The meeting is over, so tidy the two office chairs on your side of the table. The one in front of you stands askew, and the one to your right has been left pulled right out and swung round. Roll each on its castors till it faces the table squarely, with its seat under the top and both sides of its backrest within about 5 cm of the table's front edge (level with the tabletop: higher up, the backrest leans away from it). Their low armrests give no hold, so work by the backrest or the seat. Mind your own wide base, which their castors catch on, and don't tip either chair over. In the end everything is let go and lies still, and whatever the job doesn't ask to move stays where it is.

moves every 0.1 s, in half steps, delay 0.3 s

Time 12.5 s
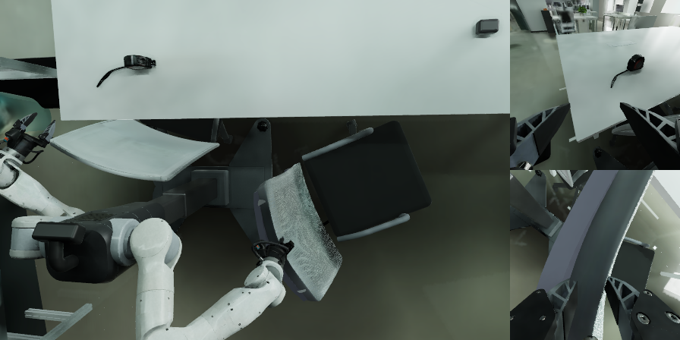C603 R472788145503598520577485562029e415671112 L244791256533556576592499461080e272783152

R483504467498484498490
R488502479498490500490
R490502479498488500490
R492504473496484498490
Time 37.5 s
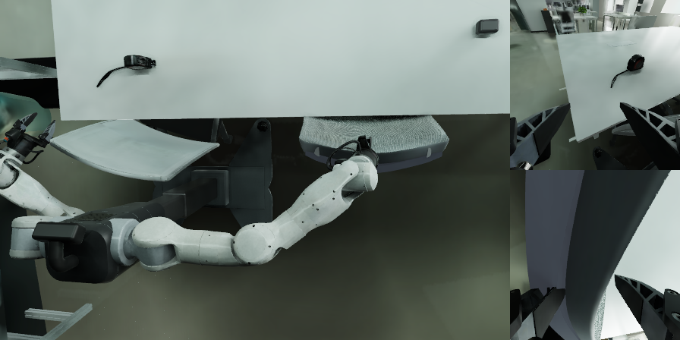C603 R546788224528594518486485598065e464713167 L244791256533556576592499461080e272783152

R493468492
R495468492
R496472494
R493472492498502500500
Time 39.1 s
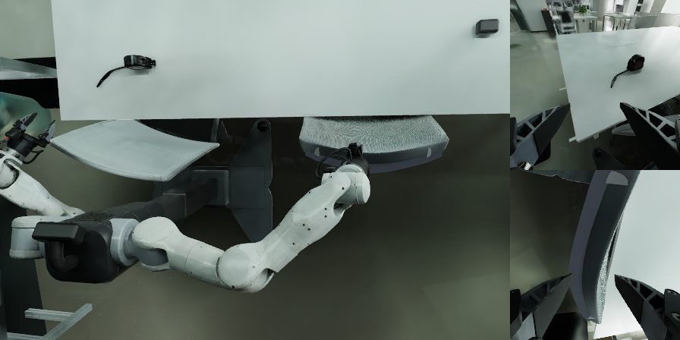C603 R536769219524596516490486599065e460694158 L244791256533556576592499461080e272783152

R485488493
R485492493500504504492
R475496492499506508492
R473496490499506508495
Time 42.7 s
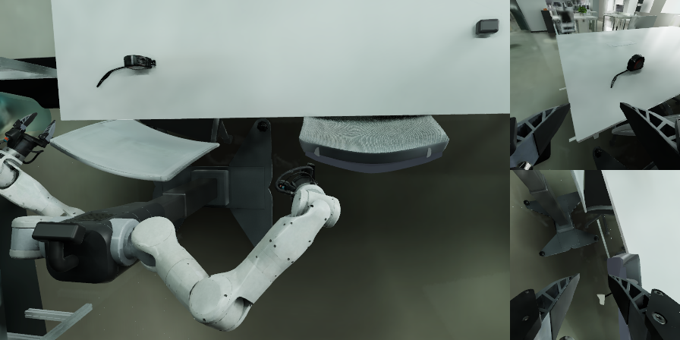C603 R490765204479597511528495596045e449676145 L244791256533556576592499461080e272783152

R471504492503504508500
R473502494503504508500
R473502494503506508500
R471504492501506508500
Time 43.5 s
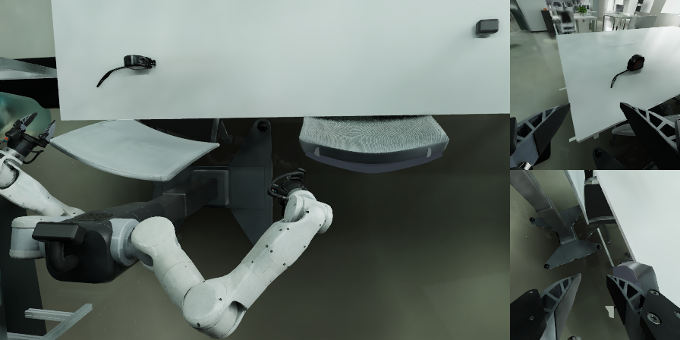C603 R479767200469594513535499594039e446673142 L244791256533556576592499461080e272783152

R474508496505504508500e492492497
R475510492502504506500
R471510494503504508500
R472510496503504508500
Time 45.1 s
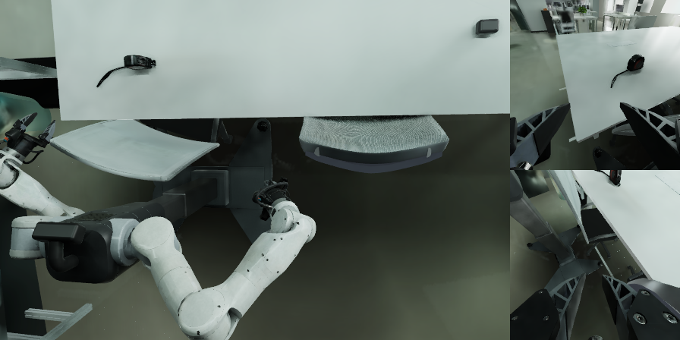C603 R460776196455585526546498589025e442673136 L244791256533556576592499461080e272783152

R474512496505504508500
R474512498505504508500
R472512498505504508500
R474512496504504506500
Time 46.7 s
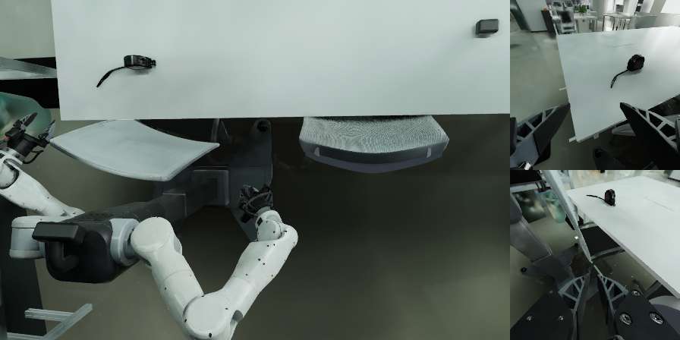C603 R440786193444572540557498582012e442677131 L244791256533556576592499461080e272783152

R472512498506502506500e503518482
R472512498507502508500e503520482
R472512502507504508500
R472512502505504508500
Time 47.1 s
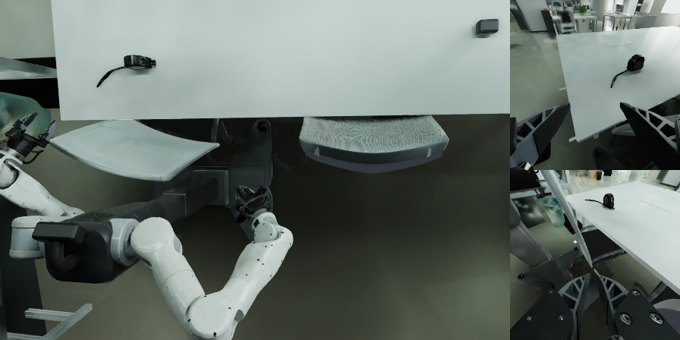C603 R435789192442569544559499580012e443678130 L244791256533556576592499461080e272783152

R474510500504502506500
R476510500504502506489
R474512500506504506489
R472512500506504506500e501522482
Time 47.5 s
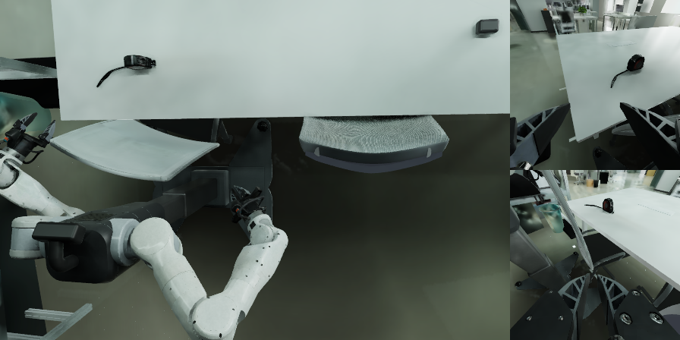C603 R430791191440565548562499578012e444681128 L244791256533556576592499461080e272783152

R470512502504502506500e500524480
R472510504506504506500
R474512504506504506500
R472512502507504508500
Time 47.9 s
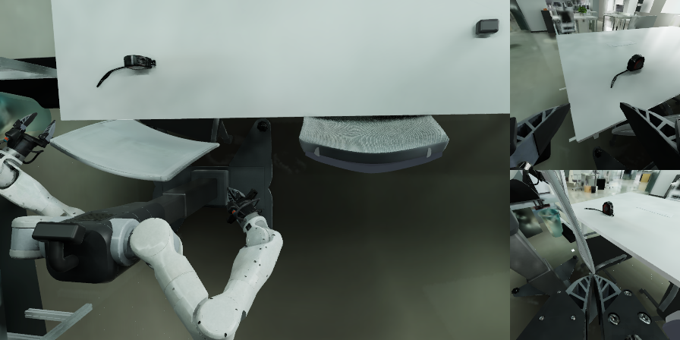C603 R425794190439561551564500577000e444684126 L244791256533556576592499461080e272783152

R476508502506502506500
R476510502504502504500
R474510504504504504500e496526480
R470512504506504506500e496530478
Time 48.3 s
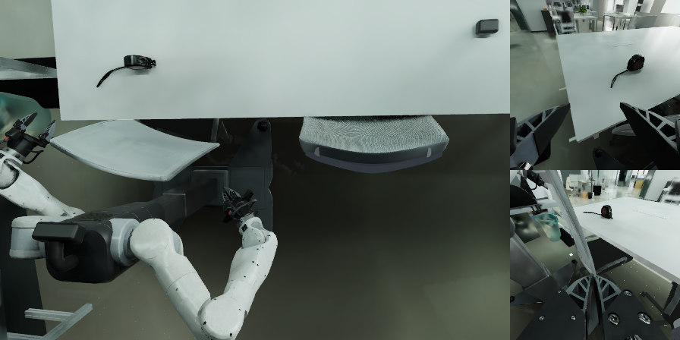C603 R420797190439557555567500574000e444688124 L244791256533556576592499461080e272783152

R474510506508504505500
R474510506506504506500
R472512504506504504500
R470512504506504504500
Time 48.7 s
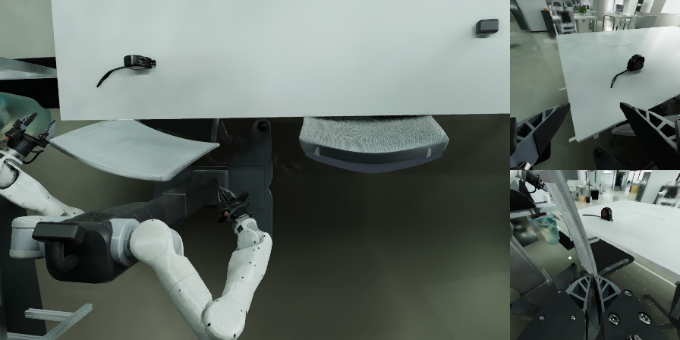C603 R415800189439554558569500572000e444692121 L244791256533556576592499461080e272783152

R476510506506504506500
R476508506506502506500e492530481
R476512504506502504500e490530477
R476512506506506504500
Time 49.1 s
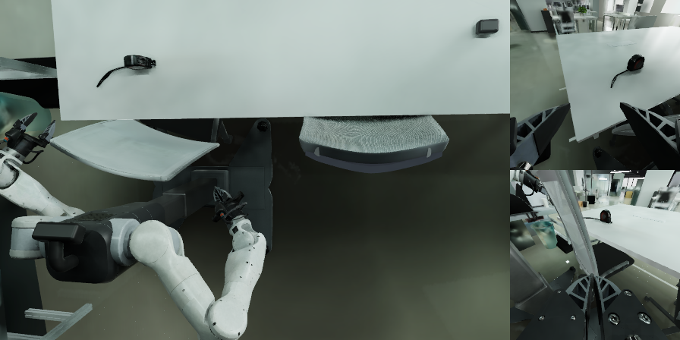C603 R410802189440550562572500570000e444696119 L244791256533556576592499461080e272783152

R476512506506506504500
R476512506506504504500
R476512506506504504500
R476512506506506504500
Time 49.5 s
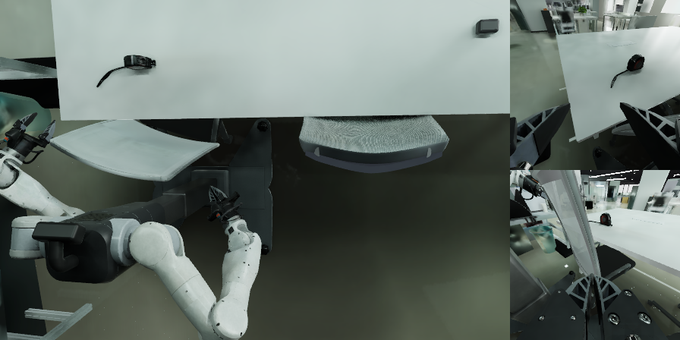C603 R404805189440546566574500568000e443702115 L244791256533556576592499461080e272783152

R480510506504504504500
R482510505504504502500
R484510505504504502500e480528477
R484508503504504502500e478528478
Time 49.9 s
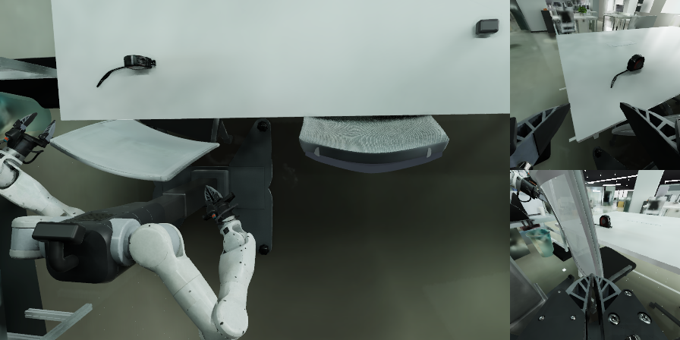C603 R399807189441542569576500565000e442707113 L244791256533556576592499461080e272783152

R488508505506504502500
R488508505
R490506505504502502500
R490506505
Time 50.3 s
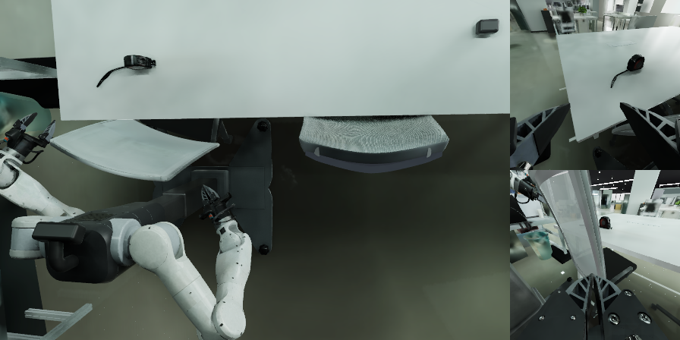C603 R396809189442540571578500563000e439711110 L244791256533556576592499461080e272783152

R490506503502502502500
R492504503
R492504503502502502500
R492506503e483516487
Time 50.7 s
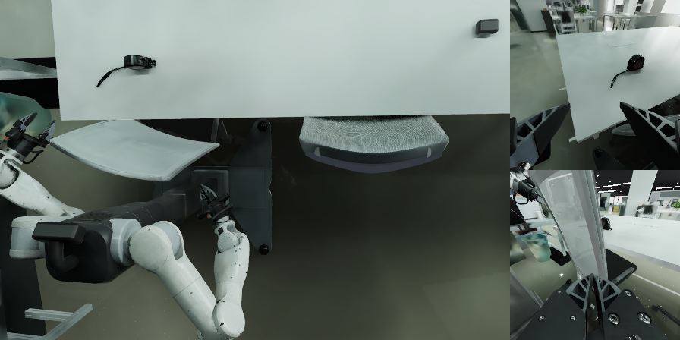C603 R394811190443538573579500562000e438714108 L244791256533556576592499461080e272783152

R492506503504502500500e481516485
R494504502
R494504502502502502500
R492504503
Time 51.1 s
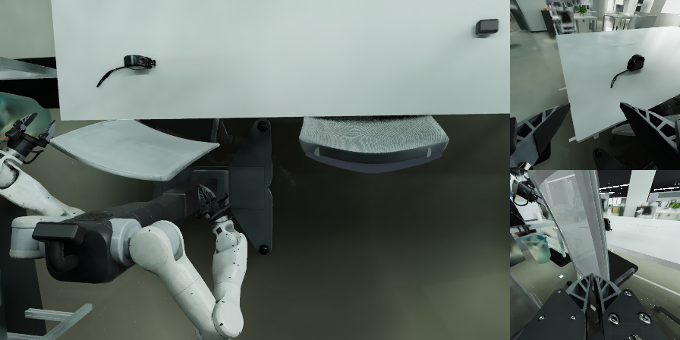C603 R392812190443537574579500561000e436717107 L244791256533556576592499461080e272783152

R492504503502502502500
R492504503
R492504503504502500500
R496502502e485512491
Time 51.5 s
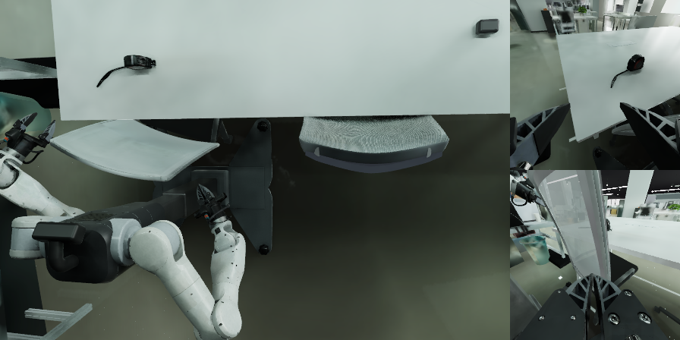C603 R390812190444536575580501560000e434719106 L244791256533556576592499461080e272783152

hold
hold
hold
hold
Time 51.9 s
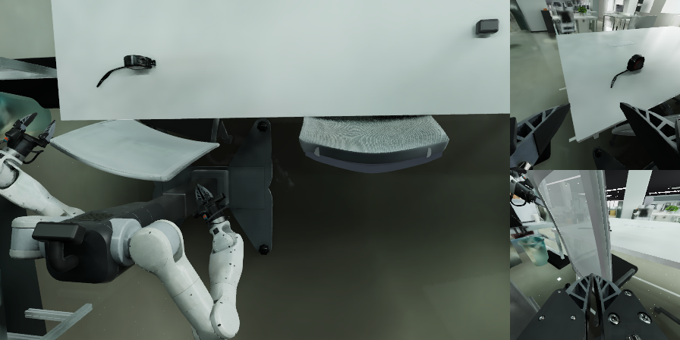C603 R389813190445535576581500559000e432720105 L244791256533556576592499461080e272783152

R490502505502502502500
R479504508502504502500
R471502510502506502500
R471502512502508502500
R471502512502508502500
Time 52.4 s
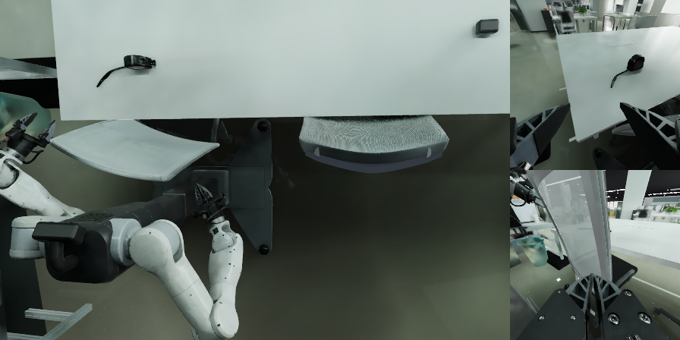C603 R387814190445534577581500558000e430722103 L244791256533556576592499461080e272783152

R473502512504506502500
R473500512504506502500
R475502512502506502500
R475502512502506502500
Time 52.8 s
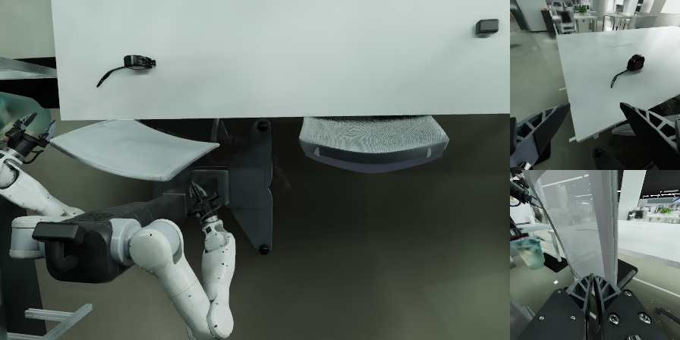C603 R381814192448532579584500555000e426725101 L244791256533556576592499461080e272783152

R473502514
R473502516
R473500518502502502500
R473500516e471518492
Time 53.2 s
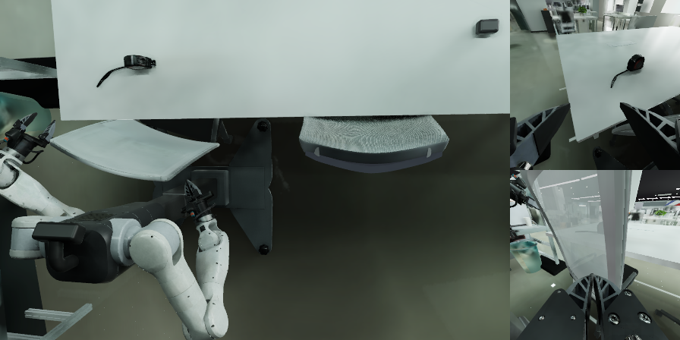C603 R377815193450531581585500552000e421729100 L244791256533556576592499461080e272783152

R473502516500504502500e469518492
R473502516
R473498516
R475498518
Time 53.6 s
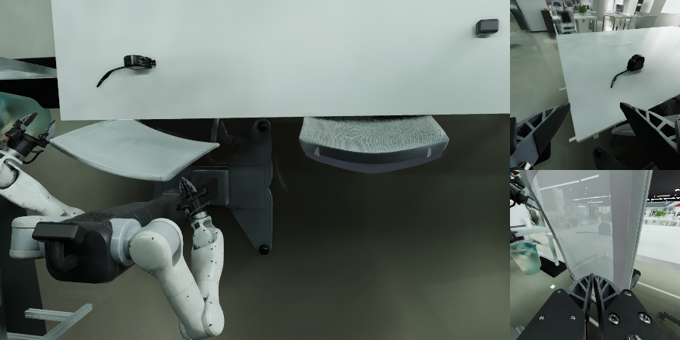C603 R371816196451530582586500552000e417732099 L244791256533556576592499461080e272783152

R477500520
R478500524
R478500524
R478498524
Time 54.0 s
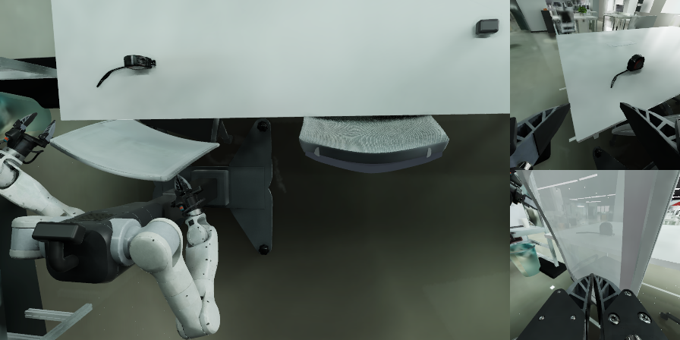C603 R366816199452530582586500551000e414735098 L244791256533556576592499461080e272783152

R478498524
R480498522
R492498525
R504498528
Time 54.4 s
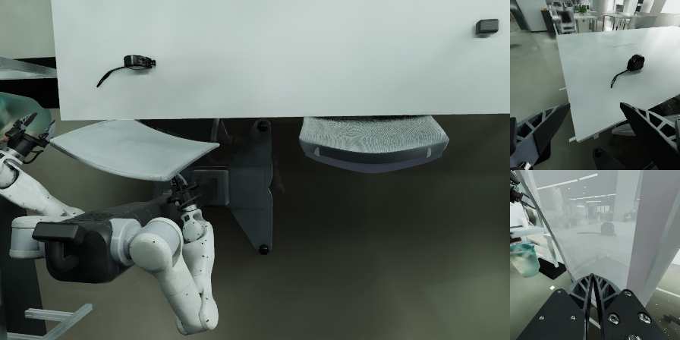C603 R362817203452530582586500551000e411739099 L244791256533556576592499461080e272783152

R508496531
R508498531
R508498531
R513494537
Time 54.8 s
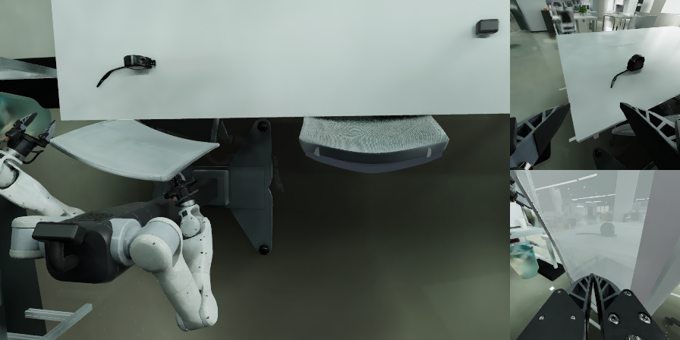C603 R361817207452530582586501550000e410743100 L244791256533556576592499461080e272783152

R510494531
R510494529
R512494529
R517494533
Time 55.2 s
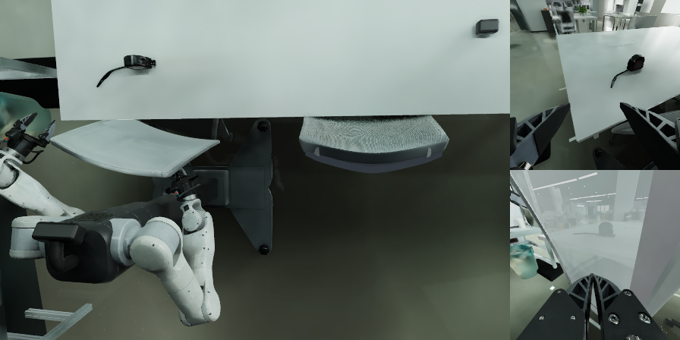C603 R362817212452530582586501551000e411746102 L244791256533556576592499461080e272783152

R519494535e497520510
R517494535e497520510
R517494535
R514494529
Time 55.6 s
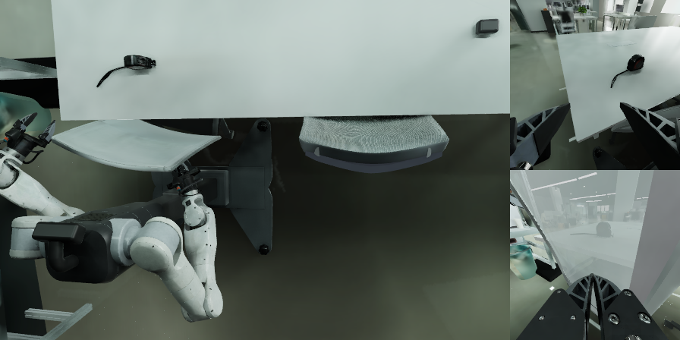C603 R364817217451531582586501551000e412749104 L244791256533556576592499461080e272783152

R514494529
R514494531
R515494533
R517494535
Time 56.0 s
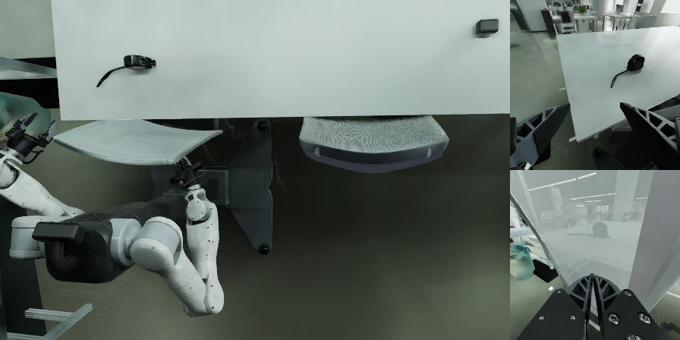C603 R367817222451530582586501551000e413753106 L244791256533556576592499461080e272783152

R517494533
R517494533
R512494527
R512494527
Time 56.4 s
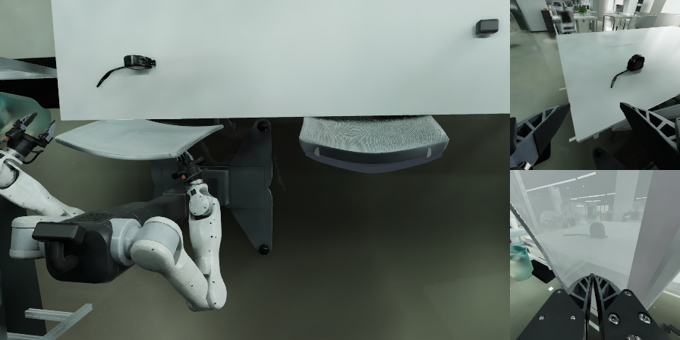C603 R369817227451530582586501551000e414756108 L244791256533556576592499461080e272783152

R512494529
R514494531
R514494529
R514494529
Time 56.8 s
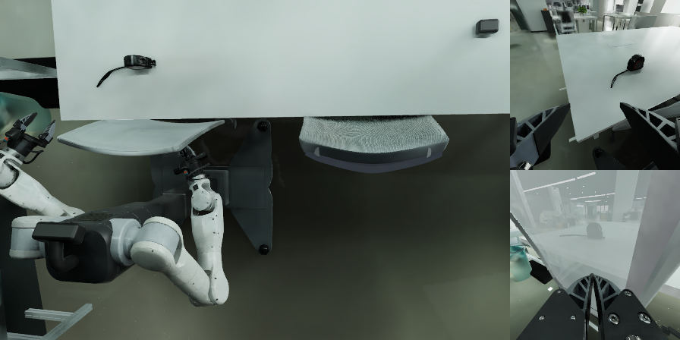C603 R372817232451530582586501551000e415759111 L244791256533556576592499461080e272783152

R515492509
R517488491
R516488479
R512494473
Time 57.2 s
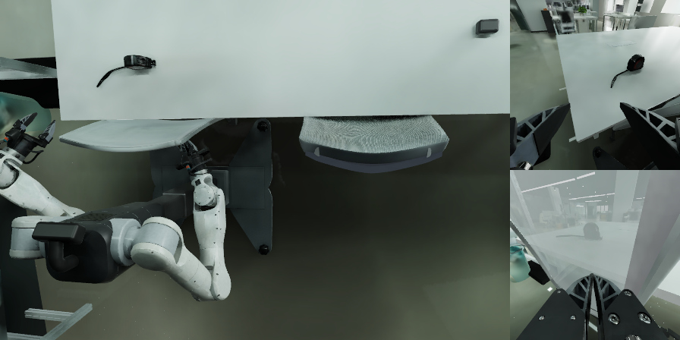C603 R375817236452530582586501551000e416760113 L244791256533556576592499461080e272783152

R512494473
R510496475
R510496479
R509496481500500500540
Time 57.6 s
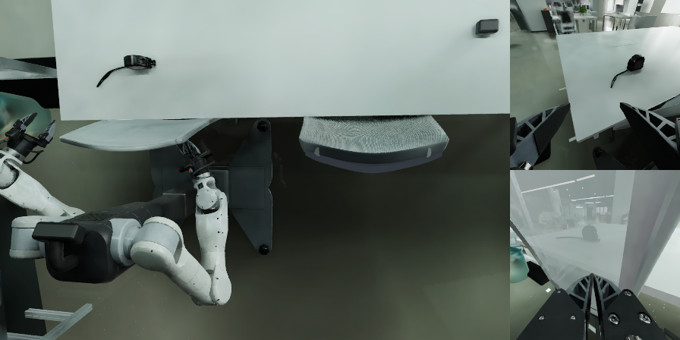C603 R377815233452529583586500550000e417757111 L244791256533556576592499461080e272783152

R509496481500500500540
R507498483500500500540
R507498485500500500540
R505498486498500500536
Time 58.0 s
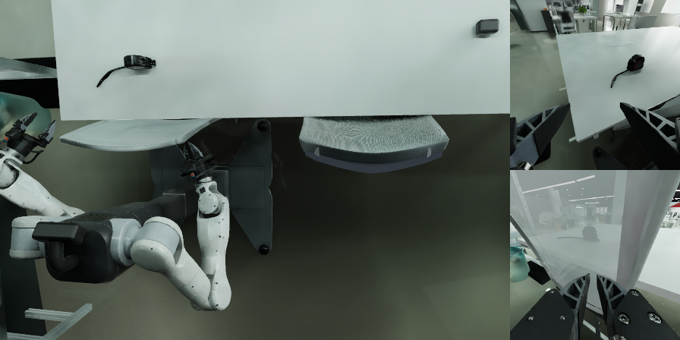C603 R380813229452529583587500550020e418754109 L244791256533556576592499461080e272783152

R505496488498500500522
R503496490500500500507
R503498490
R505498490
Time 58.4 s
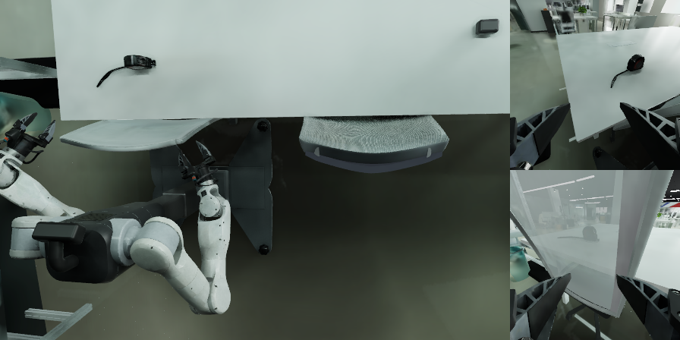C603 R381813227452529583587500550075e418751107 L244791256533556576592499461080e272783152

R505498490
R503498490
R503498490
R505496490
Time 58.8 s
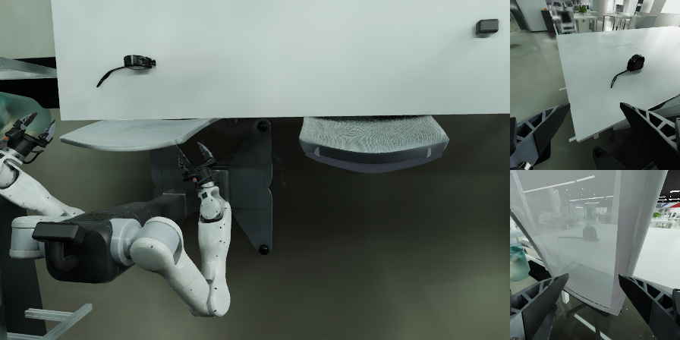C603 R382812225452529583587499550078e418750106 L244791256533556576592499461080e272783152

R505496490
R503498490
R503498490
R502498494
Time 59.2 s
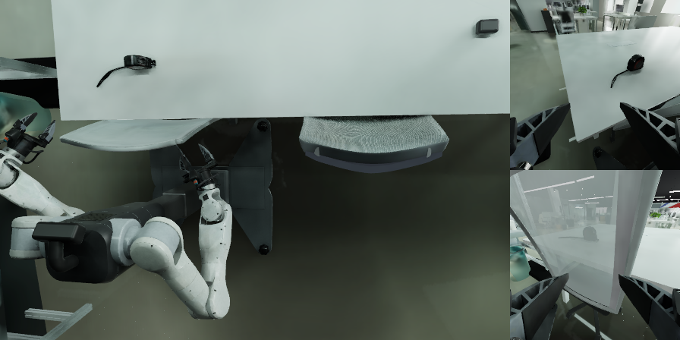C603 R383812223452529583587499550078e418748105 L244791256533556576592499461080e272783152

hold
hold
hold
hold
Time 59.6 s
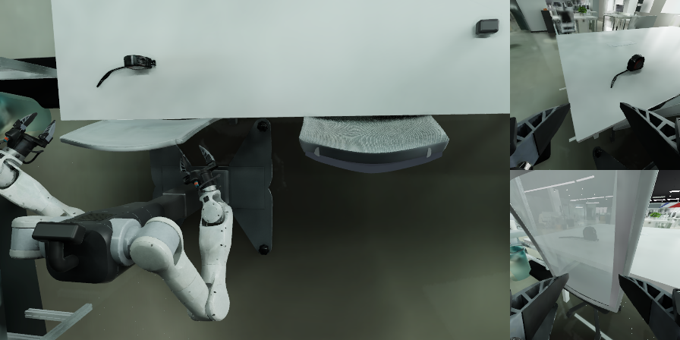C603 R384811222452529583587499550078e418747104 L244791256533556576592499461080e272783152

hold
hold
hold
hold
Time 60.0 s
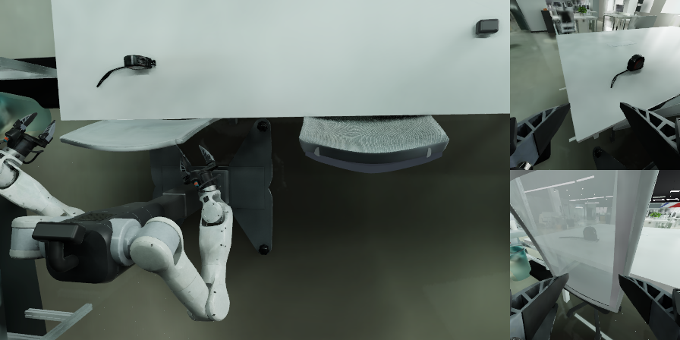C603 R383811222452529583587500550078e418746104 L244791256533556576592499461080e272783152

hold
hold
hold
hold
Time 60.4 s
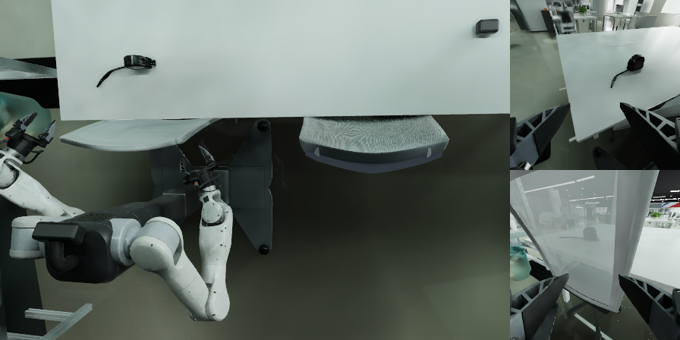C603 R383811222452529583587500550078e418746104 L244791256533556576592499461080e272783152

hold
hold
hold
hold
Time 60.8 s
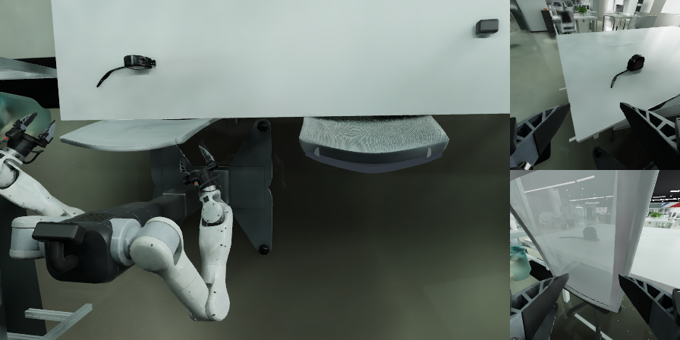C603 R383811222452529583587500550078e418746104 L244791256533556576592499461080e272783152

done
